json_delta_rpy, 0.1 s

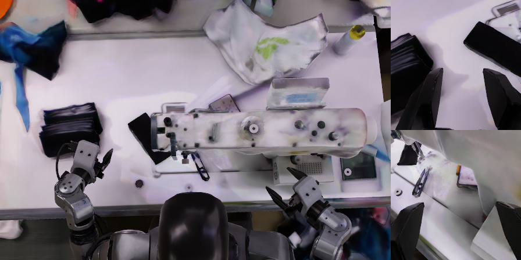R 143 -203 165, 62 60 -51, 62 -77 -15, 69. L 228 253 113, 68 -30 -67, -39 -92 2, 40. Camera 125 8 1104, 15 0 -99, 0 -100 0

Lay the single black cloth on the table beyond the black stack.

{"right": {"position": {"x": -3.0, "y": 24.6, "z": -13.6}, "rotation": {"roll": -1.2, "pitch": -0.5, "yaw": 5.5}, "grip": 0.38}, "left": {"position": {"x": 15.9, "y": -9.3, "z": -13.7}, "rotation": {"roll": 0.1, "pitch": 0.3, "yaw": -6.0}, "grip": 0.44}}
